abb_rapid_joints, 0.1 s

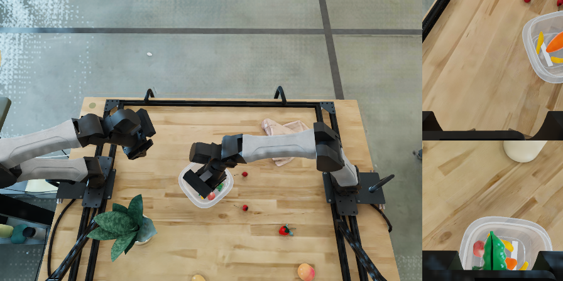R joints -5 125 107 -50 -20 -48, -10 30 104, -32 36 -88, 66 75 7, 27. L joints 30 54 43 -50 0 0, 90 280 140, 23 -45 -86, -89 -45 0, 45. Camera -279 6 1035, 42 2 -91, 3 -100 -1
T_ROB_R: MoveAbsJ [-5.5,125.2,106.9,-49.9,-19.7,-47.8], vmax, fine, tool0;
T_ROB_R: g_MoveTo 27.4;
T_ROB_L: MoveAbsJ [29.9,53.5,43.5,-49.8,-0.1,-0.1], vmax, fine, tool0;
T_ROB_L: g_MoveTo 44.8;

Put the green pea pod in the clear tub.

T_ROB_R: MoveAbsJ [-11.1,137.1,121.9,-55.6,-18.4,-43.7], vmax, fine, tool0;
T_ROB_R: g_MoveTo 0.0;
T_ROB_L: g_MoveTo 44.7;
